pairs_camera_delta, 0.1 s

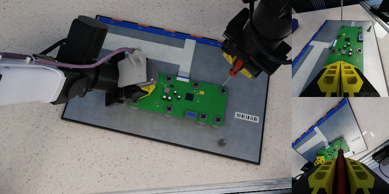R 167 -60 608, -6 32 94, 72 67 -19, 18. L 7 -24 729, 82 14 55, 2 96 -29, 0. Camera 711, 2 -37 -93

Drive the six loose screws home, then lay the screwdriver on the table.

R: position x=+0 y=-5 z=-13 rotation rx=+3.3 ry=-11.4 rz=-31.4 grip=-18 | L: position x=-12 y=+22 z=+16 rotation rx=-4.9 ry=-3.8 rz=+0.9
